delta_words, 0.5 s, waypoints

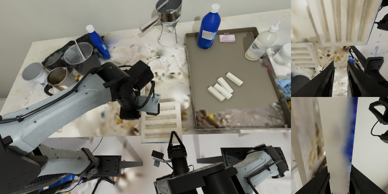R 28 602 103, -11 5 99, -13 -99 3, 24. L -118 515 181, -1 100 0, -4 0 -100, 32. Camera 695, -14 90 42, 99 15 0

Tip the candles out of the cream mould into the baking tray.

R down 47 near 8 tipnear 1 tipleft 7 close 24 L right 62 down 24 near 21 ccw 2 tipright 1
